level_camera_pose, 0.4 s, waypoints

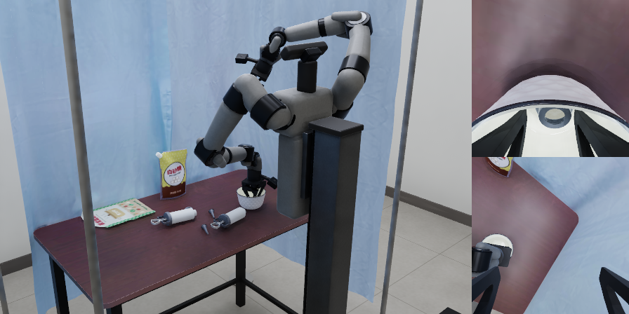R 69 423 1964, -35 84 41, 28 -33 90, 89. L 74 873 1888, 0 100 0, -49 0 -87, 43. Camera 907, 0 34 94, 100 0 0
R517606741465584541528467590089 L518718722500600500451500413043

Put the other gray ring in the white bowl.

L518706722500600501451501413044
